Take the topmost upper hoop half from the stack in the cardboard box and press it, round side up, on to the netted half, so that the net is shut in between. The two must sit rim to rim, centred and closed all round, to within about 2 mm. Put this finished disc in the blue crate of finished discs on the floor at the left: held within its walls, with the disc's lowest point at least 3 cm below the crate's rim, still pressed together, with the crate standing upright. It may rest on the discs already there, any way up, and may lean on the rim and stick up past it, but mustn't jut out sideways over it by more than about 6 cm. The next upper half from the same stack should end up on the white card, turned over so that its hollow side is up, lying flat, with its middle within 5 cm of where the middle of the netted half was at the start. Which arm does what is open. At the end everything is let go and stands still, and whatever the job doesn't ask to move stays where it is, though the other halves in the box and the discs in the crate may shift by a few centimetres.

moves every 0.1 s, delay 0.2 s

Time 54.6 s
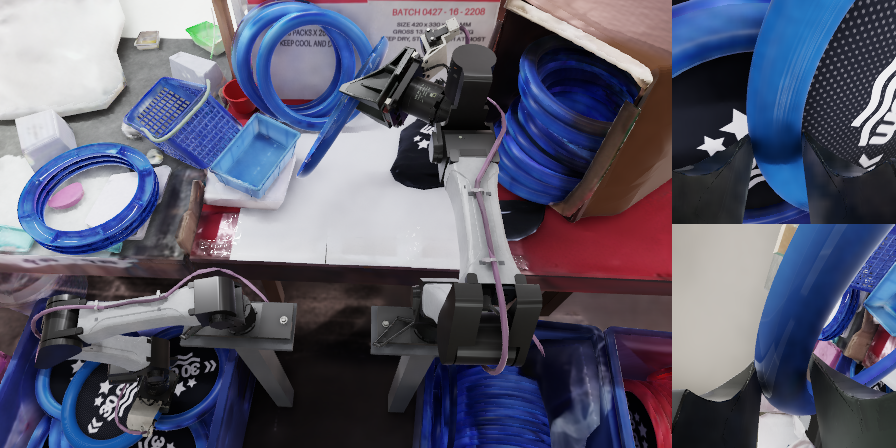C557 R499617391419502558524592531035 L374801311472591469404474510036

L497499499
L497499499
L497499499500500501522
L497499499500500501522
L498499499500500500519
L498499499
L498499499
L498499499
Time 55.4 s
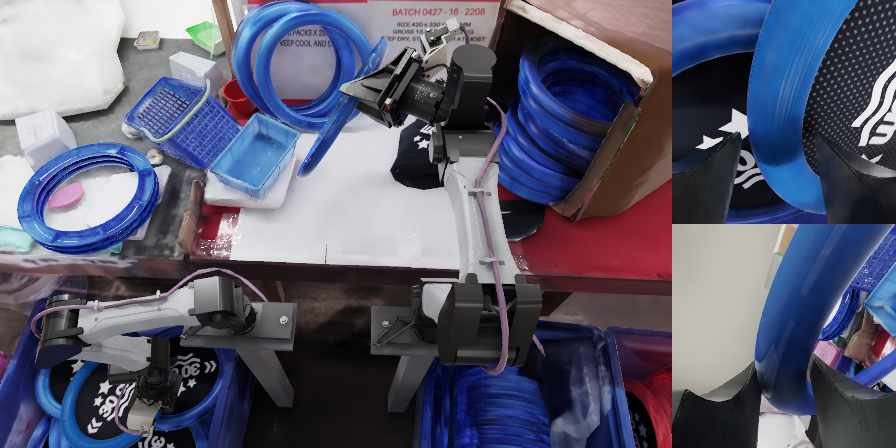C557 R499617391419502558524592531035 L375801311473591470404474510056

hold
L501487502
L503475505
L500463506
L494458506500501503500
L485449503500502504500
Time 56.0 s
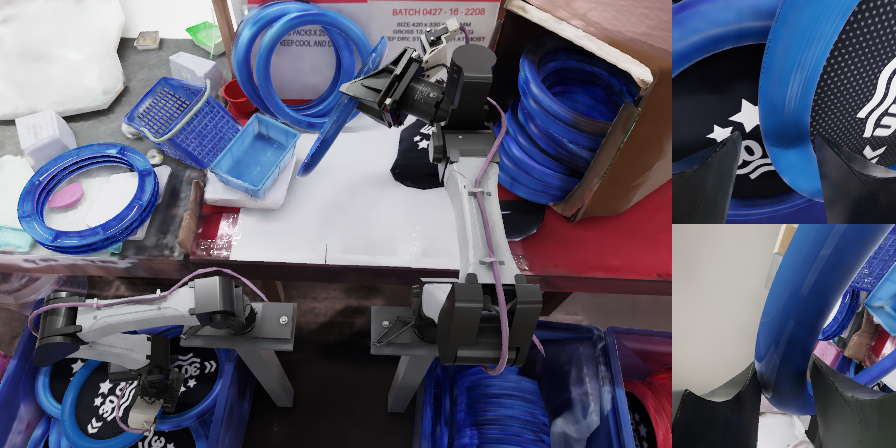C557 R499617391419502558524592531035 L377796312474592470403476510056

L480441501501503504500
L472435501502504506500
L468432501503505507500
L472433501503507507500
L476433501503508507500
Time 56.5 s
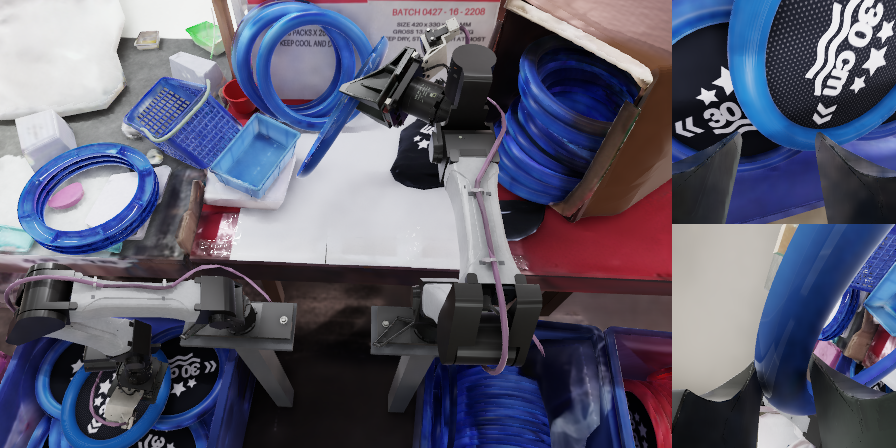C557 R499617391419502558524592531035 L370772313470591473405472512056

L480433502503509507500
L481431501503509508500
L488430501503509509508
L494430503503509509508
L499432507503511508511
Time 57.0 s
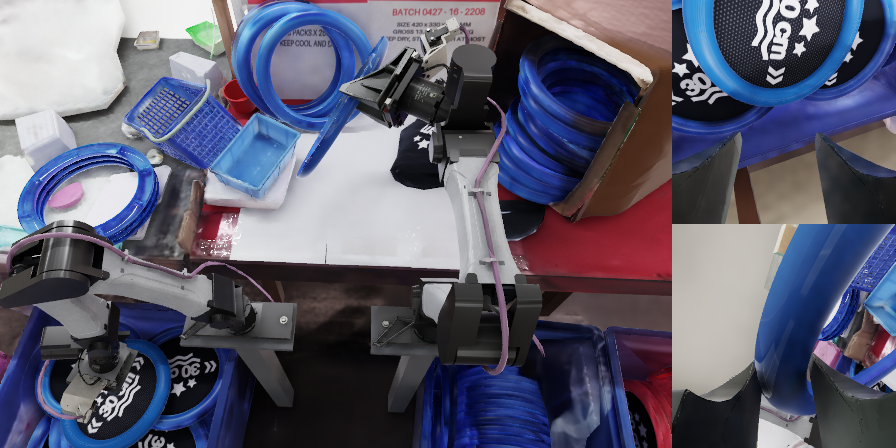C557 R499617391419502558524592531035 L363744315461590481409465520059

L499432510503513508507
L497435517503517507500
L492436524503521506500
L487434528502524507500
L484430532502526509500
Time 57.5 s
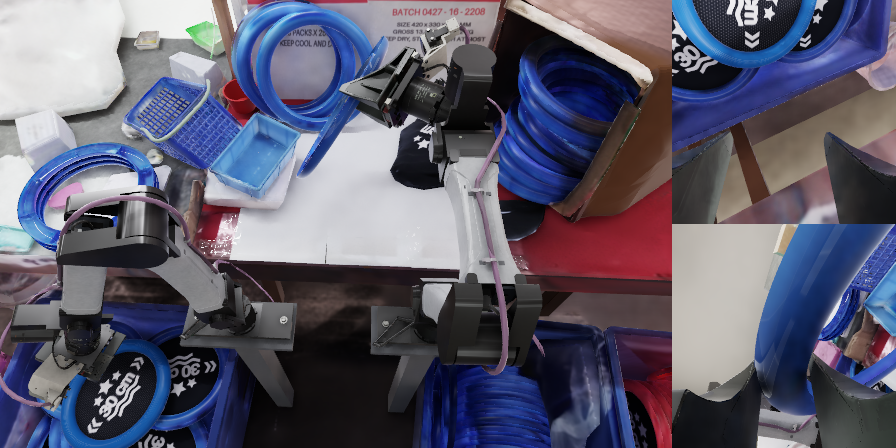C557 R499617391419502558524592531035 L366718320456590492413461531069

L492430535501526509500
L498431535501526509500
L505431533502525509500
L509432532502525509500
L516434531502524510500
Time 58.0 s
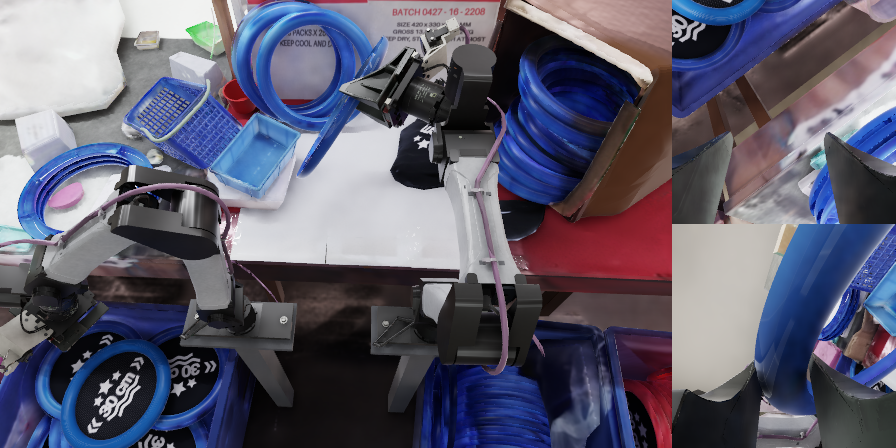C557 R499617391419502558524592531035 L368693332454588509427457554069

L522435530502524510500
L526438529503523510500
L526441529503523510500
L521453532503525509500
L516464535504526508500
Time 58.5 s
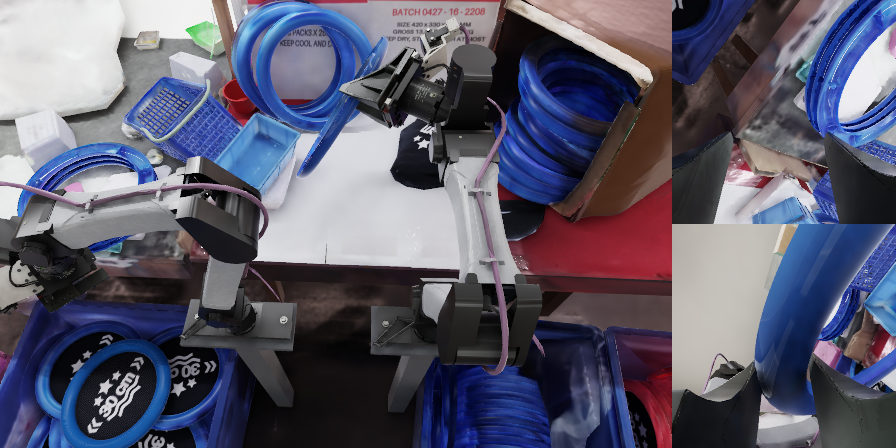C557 R499617391419502558524592531035 L381670343455586525446452570069

L512475537505527506500
L512480538505528505500
L511481538505528505500
L511484539505528504500
L513484538506528503500
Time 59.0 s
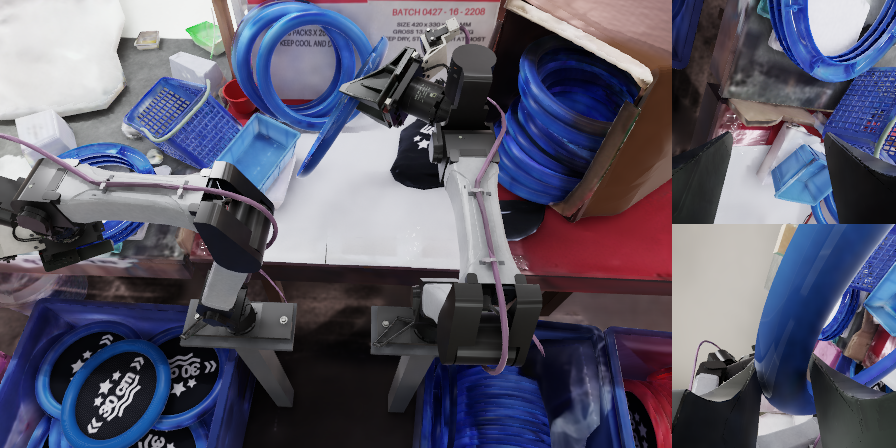C557 R499617391419502558524592531035 L388661357462582542474447581069

L515484537506528503500
L517483536507528503500
L519483535508528504500
L521483534508528504500
L523483534508528503500
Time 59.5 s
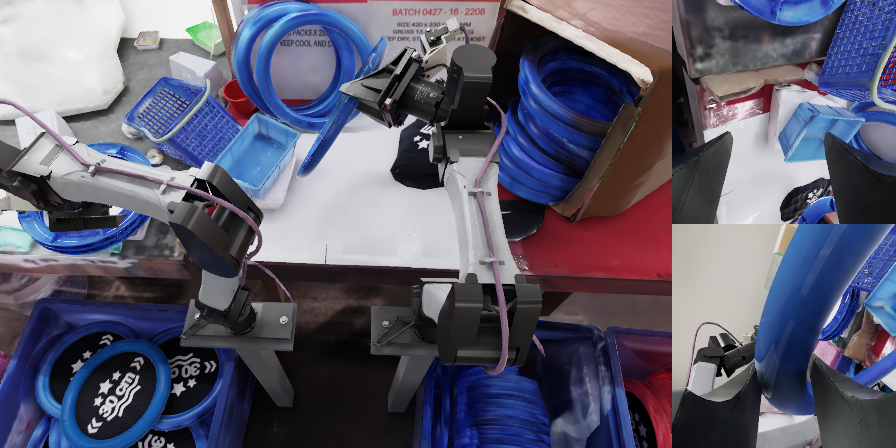C557 R499617391419502558524592531035 L395657370479579557503442581069

L524482534509528503500
L524483533509527503500
L526482531509527502500
L527482530509527502500
L529482528510527502500
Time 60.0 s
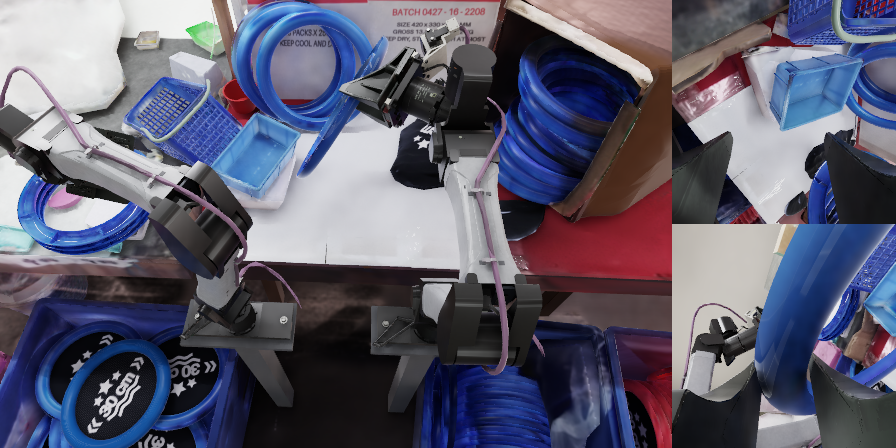C557 R499617391419502558524592531035 L406653382500575567530436571069

L531482527511527501500
L533482525512527501500
L533482525512527501500
L534483524511527500500
L534485525511527499500
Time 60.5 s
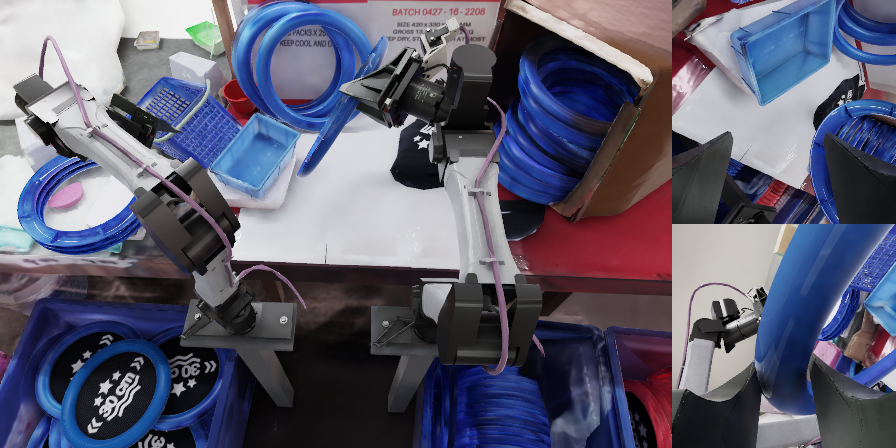C557 R499617391419502558524592531035 L418649391524568569551431551069

L534491525509526497500
L534497525508526496500
L535503525506526494500
L535507525504526493500
L536510523503525492500
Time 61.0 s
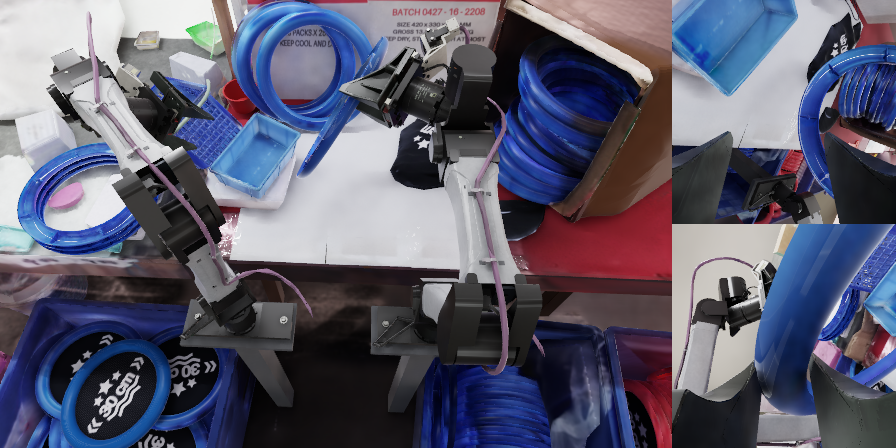C557 R499617391419502558524592531035 L432648400549563560561426528069

L536511522503524492500
L526505516504518493500
L527505516504517493500
L530507516504518492500
L529507515504516493500
